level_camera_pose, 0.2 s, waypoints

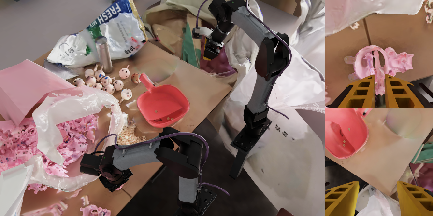R 183 903 974, -41 91 -2, 15 9 98, 54. L -163 1081 481, -2 97 23, 78 -13 61, 9. Camera 1137, 0 80 60, 100 0 0
R546726493459591498515509598054 L459770370498597523578487561009

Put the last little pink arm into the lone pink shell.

L453772371488596525578494562000
